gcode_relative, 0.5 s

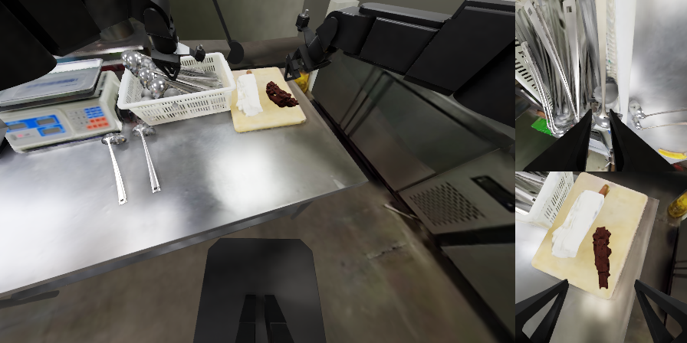R 766 -111 177, 47 32 -82, 58 -81 1, 99. L 741 317 178, 23 31 -93, -95 -13 -28, 25. Base. Camera 215 24 437, 50 0 -86, 1 -100 1

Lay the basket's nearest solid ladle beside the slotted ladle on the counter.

T1 G91 G1 X0.0 Y0.0 Z0.0 A0.0 B0.0 C0.0 S100.0
T2 G91 G1 X4.0 Y3.7 Z-10.5 A-0.1 B-0.2 C0.3 S26.1
